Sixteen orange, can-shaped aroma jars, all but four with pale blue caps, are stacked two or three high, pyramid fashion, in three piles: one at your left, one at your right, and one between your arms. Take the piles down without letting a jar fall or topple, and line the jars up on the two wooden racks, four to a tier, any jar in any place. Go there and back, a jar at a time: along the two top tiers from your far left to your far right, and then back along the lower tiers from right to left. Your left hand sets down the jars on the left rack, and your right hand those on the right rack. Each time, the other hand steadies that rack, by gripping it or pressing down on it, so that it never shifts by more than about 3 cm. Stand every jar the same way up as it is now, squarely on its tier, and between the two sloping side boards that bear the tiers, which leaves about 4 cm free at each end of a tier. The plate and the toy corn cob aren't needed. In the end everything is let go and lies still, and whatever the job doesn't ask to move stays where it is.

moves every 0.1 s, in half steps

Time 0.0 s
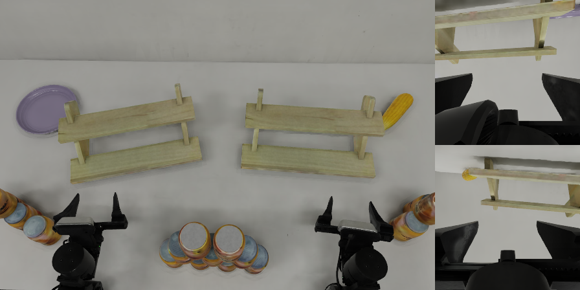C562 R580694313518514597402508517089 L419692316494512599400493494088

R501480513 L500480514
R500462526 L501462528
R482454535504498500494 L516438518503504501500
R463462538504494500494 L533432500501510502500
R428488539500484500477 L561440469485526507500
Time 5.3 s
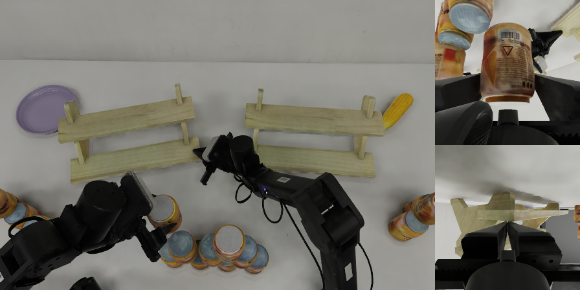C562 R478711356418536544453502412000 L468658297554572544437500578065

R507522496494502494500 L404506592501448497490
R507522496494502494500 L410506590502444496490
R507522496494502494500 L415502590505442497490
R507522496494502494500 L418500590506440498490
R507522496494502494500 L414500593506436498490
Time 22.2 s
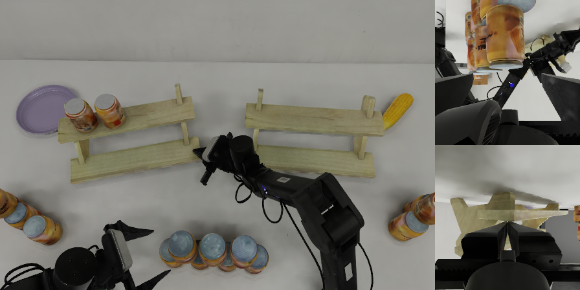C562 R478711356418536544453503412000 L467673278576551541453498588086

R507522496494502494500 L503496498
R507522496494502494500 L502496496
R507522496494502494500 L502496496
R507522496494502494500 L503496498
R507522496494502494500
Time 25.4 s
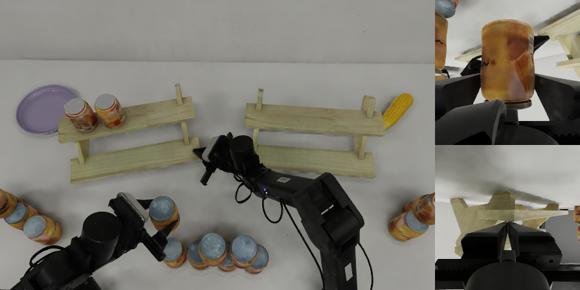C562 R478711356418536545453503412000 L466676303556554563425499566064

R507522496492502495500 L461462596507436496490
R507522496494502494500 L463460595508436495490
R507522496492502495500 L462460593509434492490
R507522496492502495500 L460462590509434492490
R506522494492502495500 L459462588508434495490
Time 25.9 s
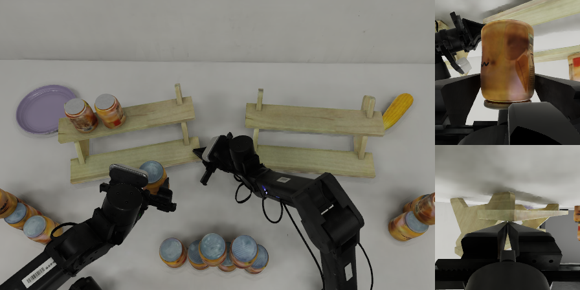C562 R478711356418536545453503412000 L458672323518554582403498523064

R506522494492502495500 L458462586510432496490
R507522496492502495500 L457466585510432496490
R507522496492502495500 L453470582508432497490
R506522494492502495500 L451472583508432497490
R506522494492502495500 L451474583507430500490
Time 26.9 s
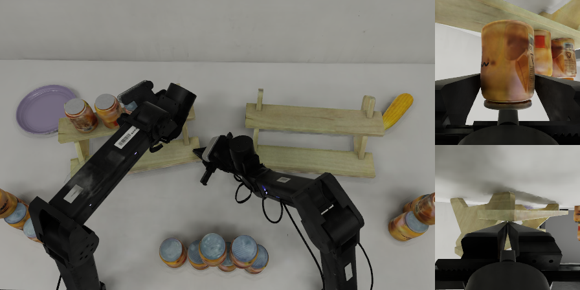C562 R478711356418536545453503412000 L444669366444553563425500434064

R506522494492502495500 L466518562503468508490
R506522494492502495500 L475522539503482508490
R507522496494502494500 L480526520504492510490
R507522496492502495500 L487516509505496508490
R507522496492502495500 L490506506505496508490
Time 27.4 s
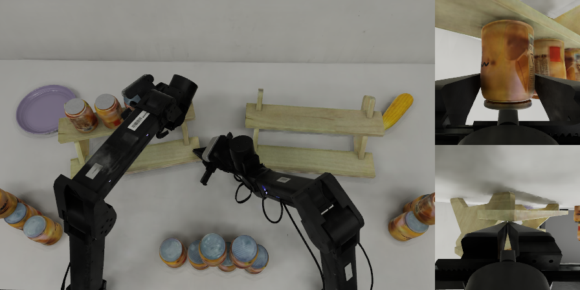C562 R478711356418536545453503412000 L440676375435552556434500425064

R506522494492502495500 L492504503
R506522494492502495500 L493504500
R507522496492502495500 L493504500
R507522496492502495500 L494504499
R506522494492502495500 L494504499
R506522494492502495500 L494504499
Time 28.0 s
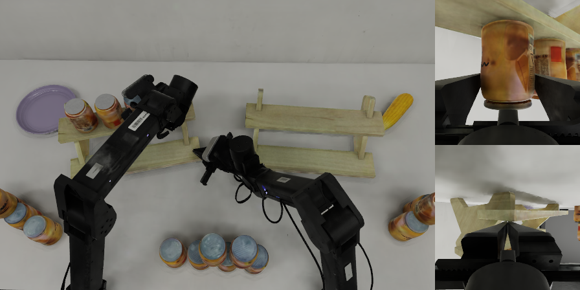C562 R478711356418536545453503412000 L440676376435551556435500424064

R506522494492502495500 L494502499
R507522496492502495500 L494502499
R507522496492502495500 L496502498
R506522494492502495500 L496502498
R506522494492502495500 L496502498
R507522496494502494500
R507522496494502494500
R507522496492502495500 L499502498500500500514
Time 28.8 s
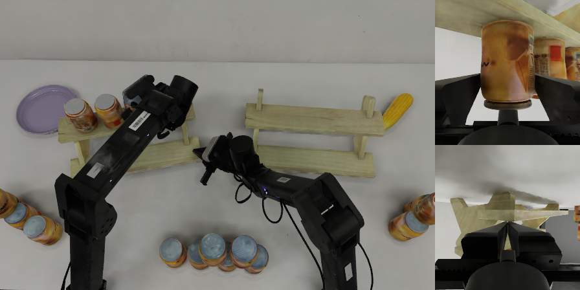C562 R478711356418536545453503412000 L439676376434550556435499424064

R507522496492502495500 L499502498500500500514
R506522494494502494500 L500500500500500500510
R506522494492502495500 L507494503
R507522496492502495500 L507494503
R507522496492502495500 L504498502
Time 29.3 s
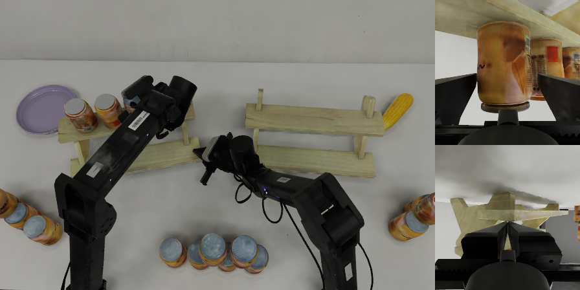C562 R478711356418536545453503412000 L438677375433550555436498424076

R506522494492502495500 L504498502
R506522494494502494500 L508478495
R507522496492502495500 L516458488
R507522496492502495500 L524446471500502500500
R507522496492502495500 L525446458
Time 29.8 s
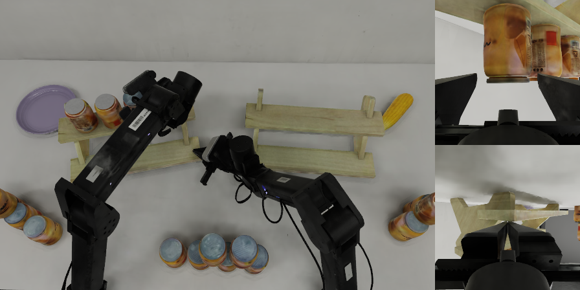C562 R478711356418536545453503412000 L443668373434550557434499425076

R506522494492502495500 L535466428500520500500
R506522494492502495500 L542484402503540501500
R507522496492502495500 L552494403507556496505
R507522496492502495500 L552500415510560494505
R506522494492502495500 L549506424508562495500
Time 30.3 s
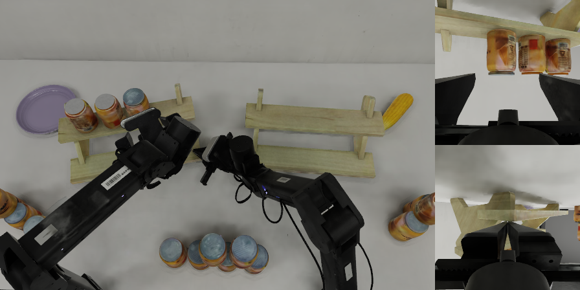C562 R478711356418536545453503412000 L451666351455548575414500449081

R506522494492502495500 L548504427508564497500
R507522496492502495500 L548502429508566497500
R507522496492502495500 L548502429508566497500
R506522494492502495500 L546500430508566497505
R506522494492502495500 L546500430508566497505
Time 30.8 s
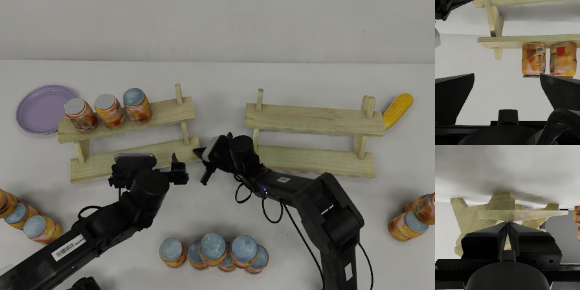C562 R478711356418536545453503412000 L460668330504544590400504502084

R507522496492502495500 L545498429507566496500
R507522496492502495500 L547502425508566497500
R506522494492502495500 L545502422508568497500
R506522494492502495500 L546500419508568497500
R506522494492502495500 L546500416507568496500
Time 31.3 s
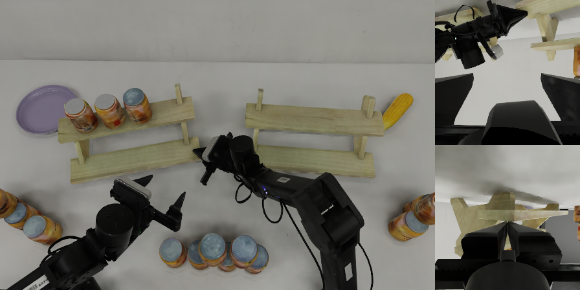C562 R478711356418536545453503412000 L468670314545540580412504547085

R507522496492502495500 L546502412508568497500
R507522496492502495500 L548504401508568497500
R506522494492502495500 L548504396508568497500
R506522494492502495500 L547504392507562496500
R507522496492502495500 L547504387507558496500
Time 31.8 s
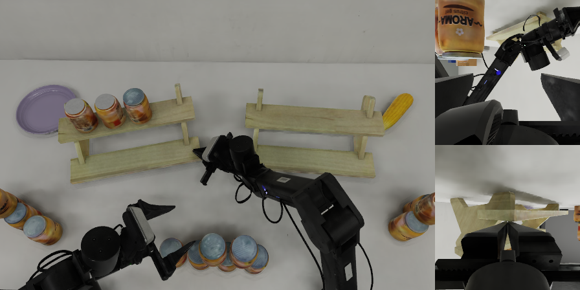C562 R478711356418536545453503412000 L479672289581536546451501587085

R507522496492502495500 L536502408505538497500
R506522494492502495500 L527500431502522496500
R506522494492502495500 L512498466501506497500
R506522494492502495500 L504494491
R507522496492502495500 L500492500
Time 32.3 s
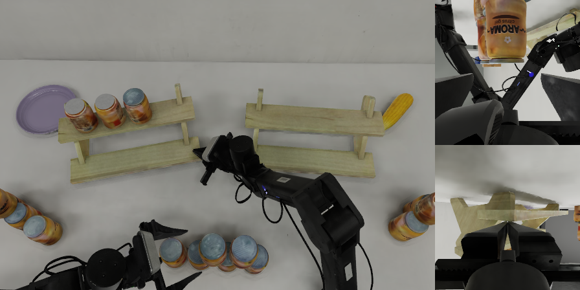C562 R478711356418536545453503412000 L484673278587536535463499593085

R507522496492502495500 L501492497
R506522494492502495500 L501492497
R506522494492502495500 L501492497
R507522496492502495500 L501492497
R507522496492502495500 L501494497
R506522494492502495500
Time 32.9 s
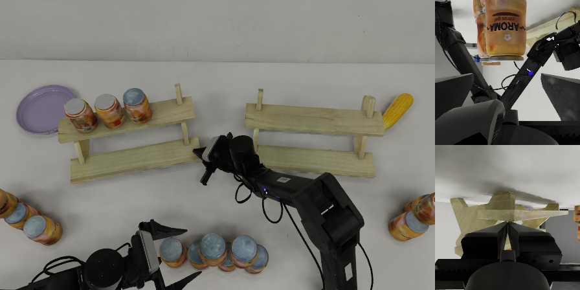C562 R478711356418536545453503412000 L484673278587535535463500593085

R506522494492502495500
R506522494492502495500
R507522496494502494500
R507522496492502495500
R507522496492502495500 L512514504
R506522494492502495500 L525528510
R506522494492502495500 L537546514
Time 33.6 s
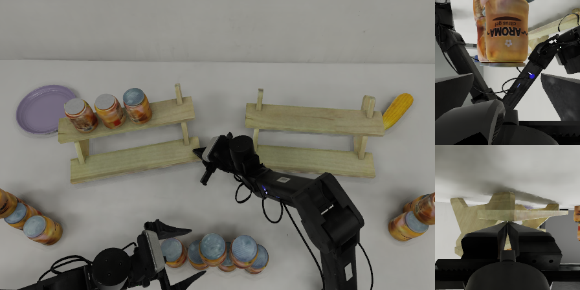C562 R478711356418536545453503412000 L487676279587535534463500593085

R507522496492502495500 L544550517
R507522496492502495500 L541542516
R506522494492502495500 L536532515
R506522494492502495500 L525520510
R507522496492502495500 L517516508
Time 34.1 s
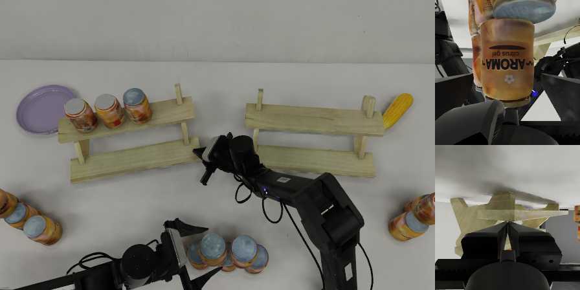C562 R478711356418536545453503412000 L495685282587535534464500593085

R507522496492502495500 L509508504502500499460
R506522494492502495500 L503506501502502499460
R506522494494502494500 L501504502500500500473
R507522496492502495500 L500504500498500501481
R507522496492502495500 L500504500499500503481
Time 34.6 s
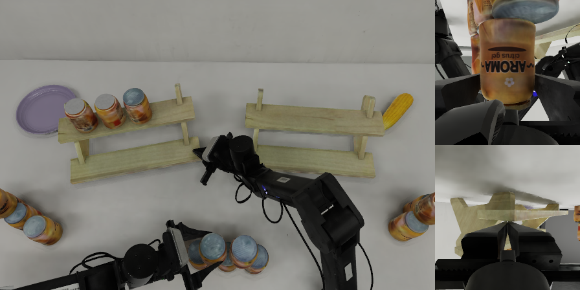C562 R478711356418536545453503412000 L496686282588533534464500593064

R506522494492502495500 L500506500501500502481
R506522494492502495500 L493488500
R507522496492502495500 L488470500
R507522496494502494500 L468450520500490500490
R506522494492502495500 L454430543502480496490
R507522496492502495500 L437436573504460495490
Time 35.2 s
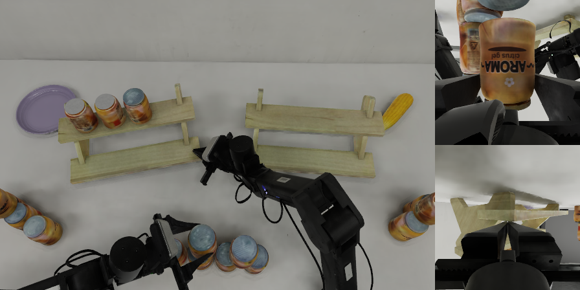C562 R478711356418536545453503412000 L490680286585536539458501591064

R507522496492502495500 L428452591502448496490
R506522494492502495500 L427466598502438499490
R506522494492502495500 L433466595504436495490
R506522494492502495500 L443468593506436494490
R507522496492502495500 L449468594506436494490
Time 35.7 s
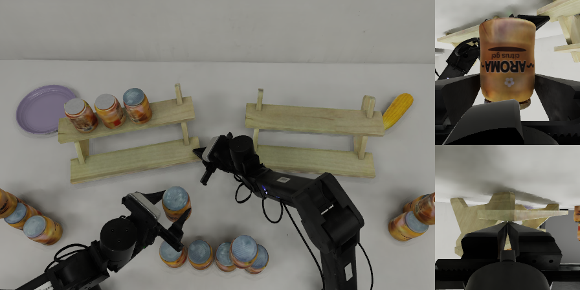C562 R478711356418536545453503412000 L473675309553538575419498558064

R507522496492502495500 L458464593507434493490
R506522494492502495500 L460462594509434492490
R506522494492502495500 L463464595509434492490
R506522494492502495500 L465464594509432492490
R507522496492502495500 L469466593509432492490
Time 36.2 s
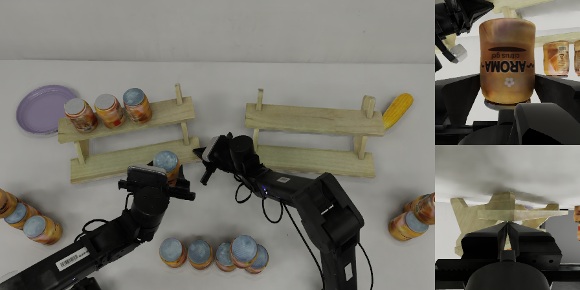C562 R478711356418536545453503412000 L466673328514538592401496517064

R507522496492502495500 L469470593507432493490
R506522494492502495500 L470474595508430495490
R506522494492502495500 L469478593508430497490
R506522494492502495500 L470476598508430497490
R507522496494502494500 L467478601506430498490
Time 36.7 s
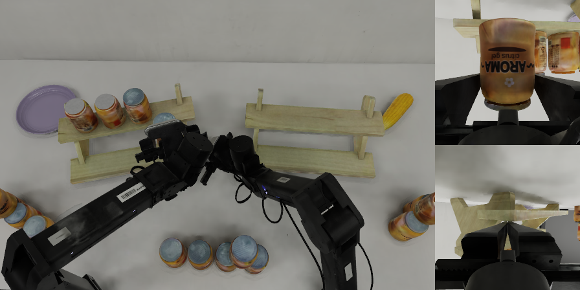C562 R478711356418536545453503412000 L463669356463537585408498460064

R507522496494502494500 L468484599506436501490
R507522496492502495500 L468488594505442504490
R507522496492502495500 L470498579504456507490
R506522494492502495500 L470510564503470508490
R506522494492502495500 L477518538504482510490
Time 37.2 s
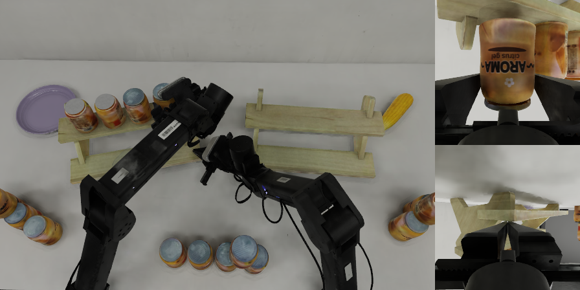C562 R478711356418536545453503412000 L459672378437538568426499433064

R507522496492502495500 L484524520505490508490
R507522496492502495500 L490516506505494508490
R506522494492502495500 L493508504507496507490
R506522494492502495500 L496508500503498505490
R506522494492502495500 L497506499
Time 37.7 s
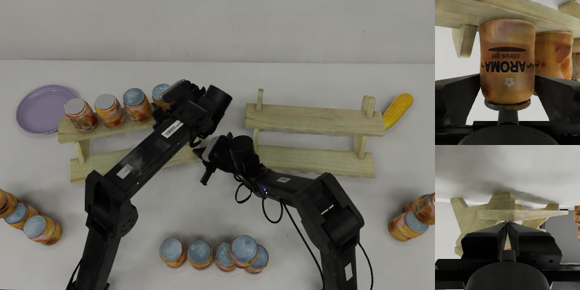C562 R478711356418536545453503412000 L458675379435534568428501430064

R507522496492502495500 L497506499
R507522496492502495500 L497506499
R506522494492502495500 L497506499
R506522494492502495500 L497506499
R507522496492502495500 L497506499
R507522496492502495500 L497506499
R506522494492502495500 L497506499
R506522494492502495500 L497506499
R506522494492502495500 L497504499
R507522496492502495500 L497504499
R507522496492502495500 L497504499
R506522494492502495500 L497504499
R506522494492502495500
R507522496492502495500
R507522496492502495500
R506522494492502495500
R506522494494502494500
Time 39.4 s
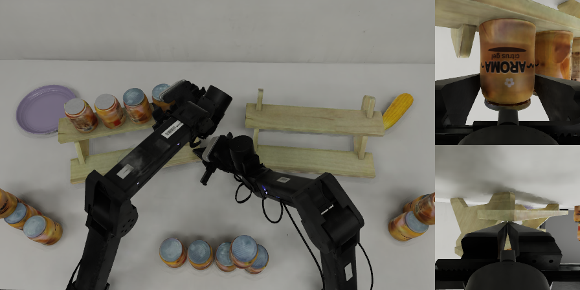C562 R478711356418536545453503412000 L458675379434533568428500430064

R507522496492502495500 L500504500498500501515
R507522496492502495500 L500504500498500501515
R506522494492502495500 L502500499500500500510
R506522494492502495500 L507484500506500498500
R507522496492502495500 L507482500508500497500
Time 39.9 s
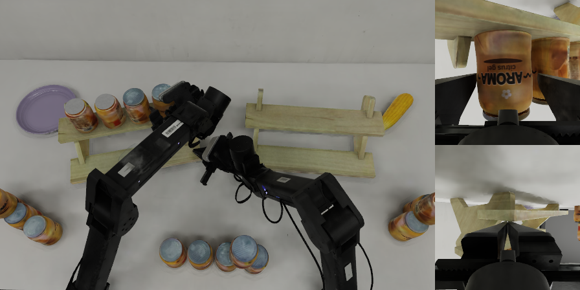C562 R478711356418536545453503412000 L457678379434535566428497430077

R507522496492502495500 L506484501506500498500
R506522494492502495500 L503490501
R506522494492502495500 L500494500
R506522494492502495500
R507522496492502495500
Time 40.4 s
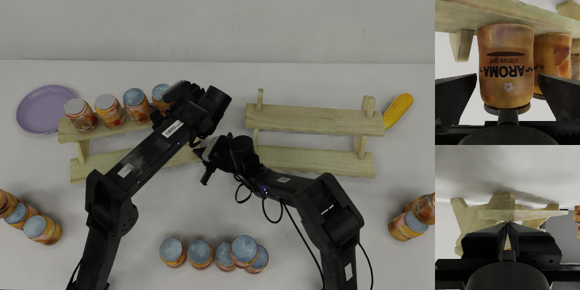C562 R478711356418536545453503412000 L457676380434534567428498430077

R507522496492502495500
R506522494492502495500
R509490477494502494500
R512458464492502495500
R523432436492500495515
R527406419499498498515
R531382411504496500531
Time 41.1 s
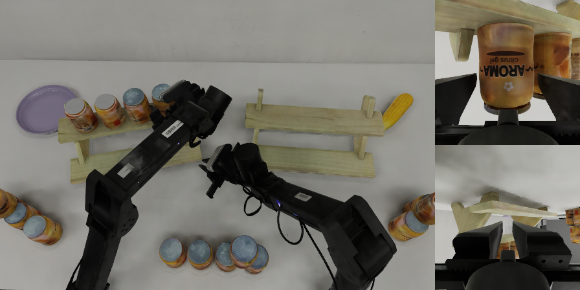C562 R485703341423548542451499413019 L457676380434534567428498430077

R537380410503498498522
R541390405500498496532 L506480491
R542396402498496494522 L515460483
R544402398497496492531 L526454474
R547408394496496490522 L532466465
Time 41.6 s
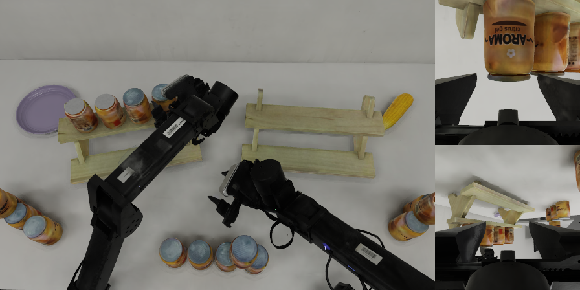C562 R496683316428558538453501412070 L462667376435533568428501431077

R551420390496498490523 L550500456495522503482
R555432385495498492513 L568526450497542502482
R555446382496498493506 L580528461504558495476
R554456380497500495500 L579526471506562494484
R554468387496502498500 L573528480503566498480
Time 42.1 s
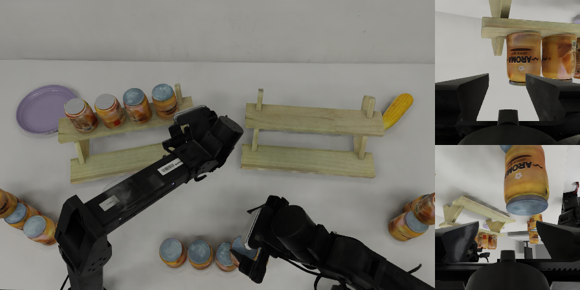C562 R509675289436570532457502410087 L474673365459534584410499456045

R553476397496502500500 L570524479503566498486
R546482428499504506500 L569520478503568498481
R541484453498506508500 L568520476503568498487
R523486495499506513500 L568520473503568498483
R509486525498504515500 L567520471505568497489
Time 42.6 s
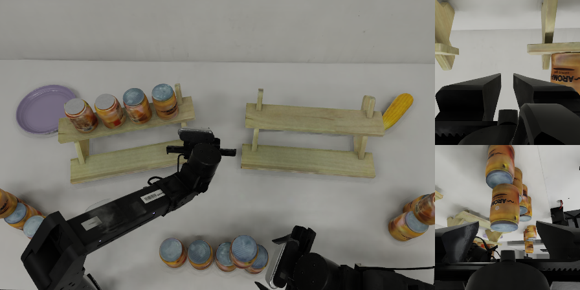C562 R522677273442575532456504410087 L487681358506534594400500506014

R494480520499498517500 L566518470505568497486
R483470504502494518500 L563518469506568498491
R482466497505496518500 L565520468506568498500
R483466499505498518500 L564522466505568497500
R485468502503500519500 L567528464505570497500
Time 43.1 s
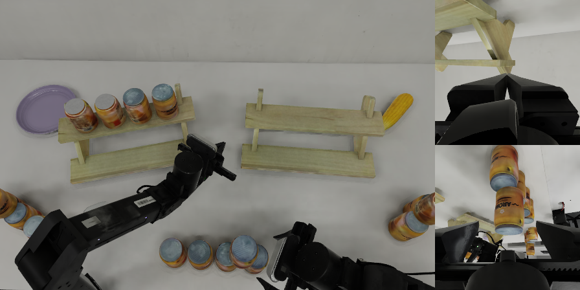C562 R523678275442575531456503410087 L502689350556533576419501559000

R485468502503500519500 L568536461505570497500
R487476499501498513500 L571548462505568497500
R492486498500498507500 L570556465505566497500
R497492499 L555550479505548497500
R498496501 L538540490505532497500
